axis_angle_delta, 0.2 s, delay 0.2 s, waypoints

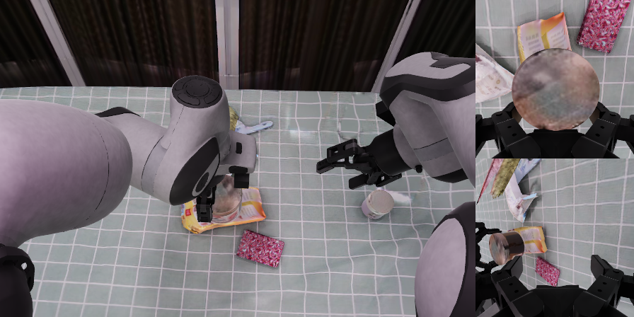R 497 -242 132, 1 62 -79, 1 -79 -62, 85. L 460 4 80, -2 1 -100, -100 -2 2, 76. Camera 84 -80 887, 50 3 -86, 7 -100 0

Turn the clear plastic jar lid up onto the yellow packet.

right position: -0.8 -5.9 -1.0; rotation: -1.00 0.04 0.05 21.5; gripper: 8.5
left position: 0.4 0.0 -1.1; rotation: -0.70 -0.67 -0.24 1.5; gripper: 3.8
